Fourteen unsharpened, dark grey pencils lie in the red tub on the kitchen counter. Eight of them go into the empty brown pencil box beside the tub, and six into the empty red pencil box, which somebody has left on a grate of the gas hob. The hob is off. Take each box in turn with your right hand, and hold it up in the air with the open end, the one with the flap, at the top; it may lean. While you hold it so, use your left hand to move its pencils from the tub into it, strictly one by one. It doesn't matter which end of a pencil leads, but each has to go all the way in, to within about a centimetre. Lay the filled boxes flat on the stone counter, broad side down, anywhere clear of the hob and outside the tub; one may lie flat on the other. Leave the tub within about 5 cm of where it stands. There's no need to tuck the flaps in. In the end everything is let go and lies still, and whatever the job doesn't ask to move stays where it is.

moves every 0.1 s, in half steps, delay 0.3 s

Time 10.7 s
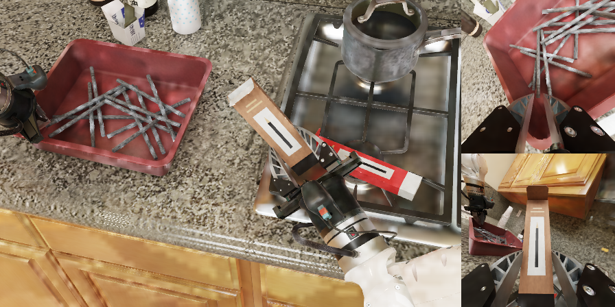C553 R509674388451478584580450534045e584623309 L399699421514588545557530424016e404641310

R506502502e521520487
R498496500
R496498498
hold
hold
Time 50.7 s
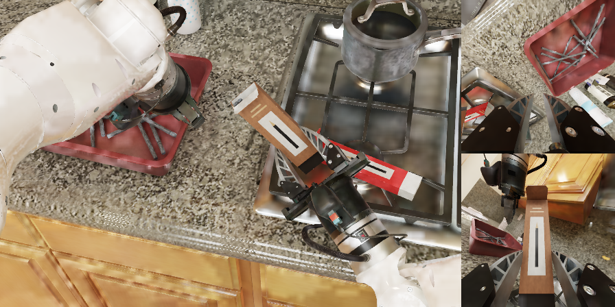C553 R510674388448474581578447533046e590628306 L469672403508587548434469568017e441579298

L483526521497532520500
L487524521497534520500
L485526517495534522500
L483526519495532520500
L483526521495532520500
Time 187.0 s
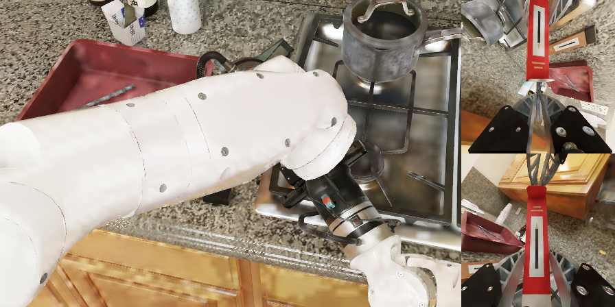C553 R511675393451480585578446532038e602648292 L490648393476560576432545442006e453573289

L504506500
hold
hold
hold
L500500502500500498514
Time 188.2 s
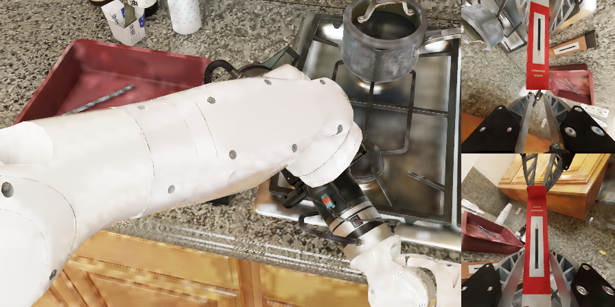C553 R511675393451480585578446532038e602648292 L492650393476561576432546442016e453573290

L434486503499488486500
L428504509497484482500
L427516514497484482500
L433522519497484484500
L433532521497484484500
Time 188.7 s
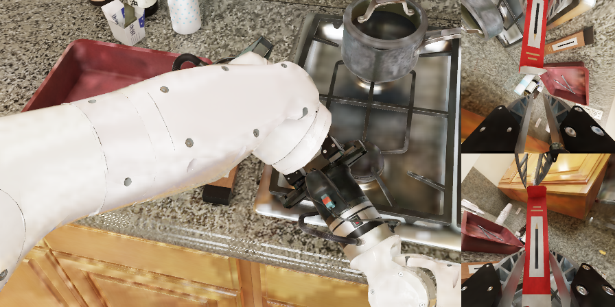C553 R511675393451480585578446532038e602648292 L483648393477563574440550438016e446573289

L435534525497484482500
L455522516497488488500
L457522518497488488500
L449528526499486484500
L435536531499482480500
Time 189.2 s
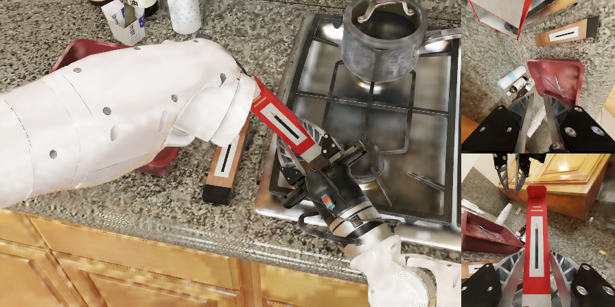C553 R511675393451480585578446532038e602648292 L468653398477568570456557431016e434576292

L457526520499488488500
L457524520497488488500
L451530526497486484500
L437536531499484482500
L459526520499490488500
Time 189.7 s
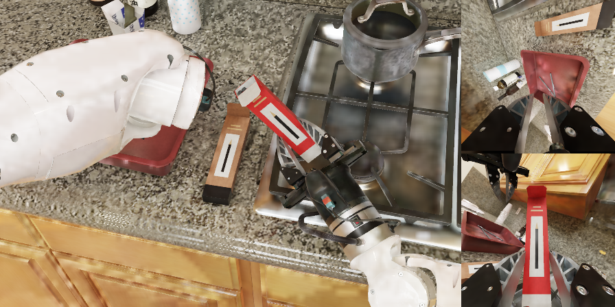C553 R511675393451480585578446532038e602648292 L457660403478572566471560426016e426581296

L459528522497488486500
L453532528497486484500
L442538533499484482500
L461526522499490488500
L459528522497488486500
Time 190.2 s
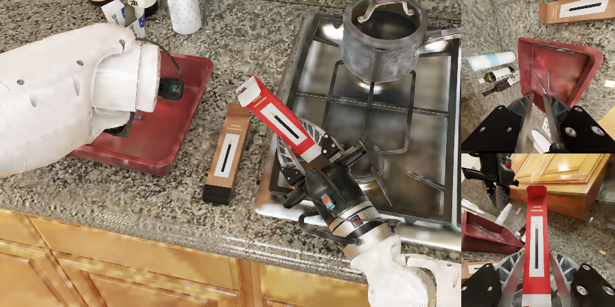C553 R511675393451480585578446532038e602648292 L445668409481576562489562422016e418588299

L455534528497486484500
L442542533499482482500
L461526524499490488500
L461526524499490486500
L457534528499486484500
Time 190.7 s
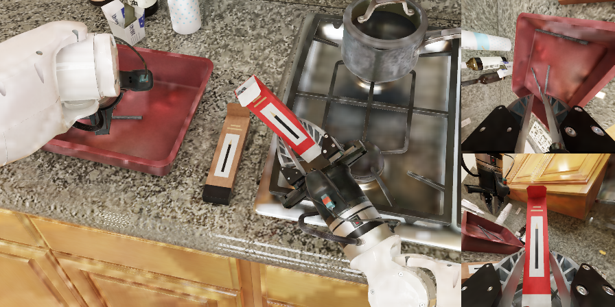C553 R511675393451480585578446532038e602648292 L433677416485579559507560421016e413596303

L444546533497482482500
L463528524499488488500
L461528524499488488500
L463536530499488484500
L455542528497486484500
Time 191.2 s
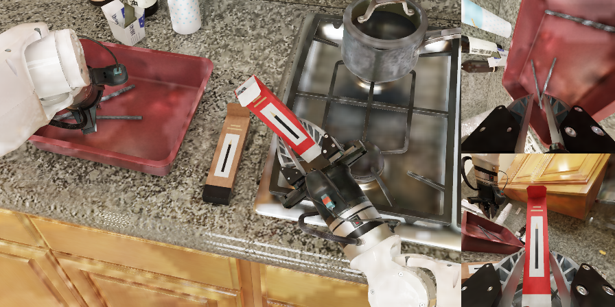C553 R511675393451480585578446532038e602648292 L424685422489582556523557421016e411603307

L469526520500490490500
L479518517500492494500e499530512
L487520517500494492500
L483524513500494492500
L483518511500494494500
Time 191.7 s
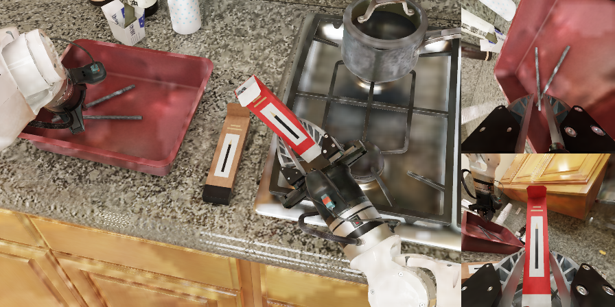C553 R511675393451480585578446532038e602648292 L415694428493584554538553424016e411612311

L488514509
L496508508
L498508506500500498500
L498510506
L496512506500498498500
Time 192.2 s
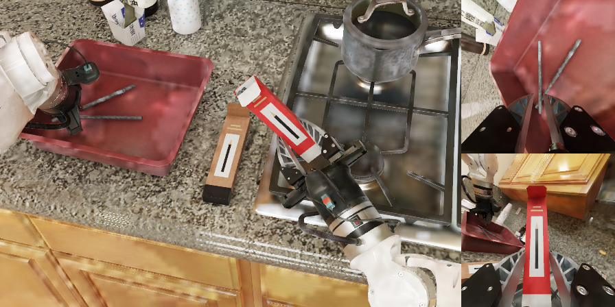C553 R511675393451480585578446532038e602648292 L411699430495584554543551425016e412618313

L498512506
L500506506
hold
L504498502
hold
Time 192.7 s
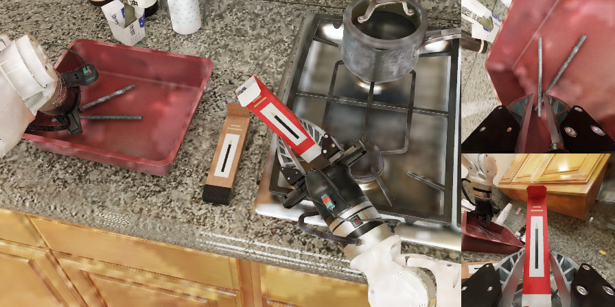C553 R511675393451480585578446532038e602648292 L410701431495584554545550426016e413620315

hold
L504510508498502494500
L507522516498504490500
L497532522498502494500
L491534522
L493526518
